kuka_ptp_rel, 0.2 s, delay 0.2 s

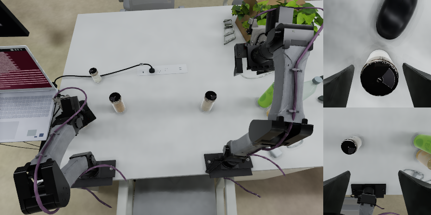R joints -11 86 111 -88 -5 -10, 275 -355 302, 46 0 -89, 0 -100 0, 87. L joints 7 58 25 -22 -17 -22, 225 376 41, 51 36 -78, 57 -82 0, 87. Camera -149 -9 853, 47 -1 -88, -6 -100 -2

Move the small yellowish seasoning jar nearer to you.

L: GRIP(45.6)
